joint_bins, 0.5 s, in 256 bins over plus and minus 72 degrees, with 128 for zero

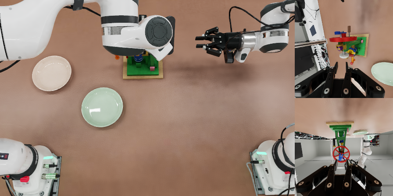R joints 0 23 7 -132 95 95 25, 472 -205 210, 1 100 -1, -100 1 1, 36. L joints -5 22 -61 -105 58 109 3, 445 47 306, 54 17 -82, -84 6 -54, 32. Camera -66 13 1039, 33 1 -94, -2 -100 -2

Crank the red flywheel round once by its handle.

128 128 128 128 128 128 128 102 128 128 128 128 128 128 128 91
